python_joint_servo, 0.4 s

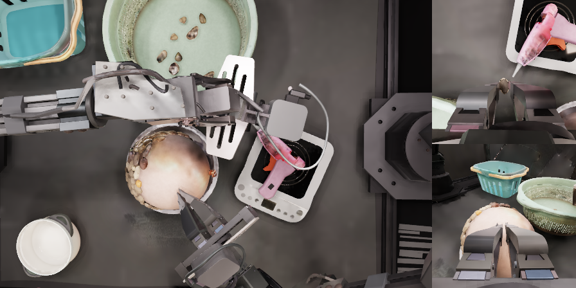R joints 40 21 23 -83 79 133, -80 -35 156, 72 66 -22, 68 -74 1, 2. L joints 5 44 -40 -1 66 16, 62 -142 115, -2 -33 -94, -98 21 -5, 9. Camera 22 -132 689, -3 8 -100, 0 -100 -8
right.servo_j([0.692, 0.361, 0.407, -1.451, 1.372, 2.318])
right.gripper.move(0.002)
left.servo_j([0.093, 0.766, -0.697, -0.018, 1.160, 0.280])
left.gripper.move(0.009)

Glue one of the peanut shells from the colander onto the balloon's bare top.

left.servo_j([0.082, 0.813, -0.646, -0.032, 1.074, 0.309])
left.gripper.move(0.003)
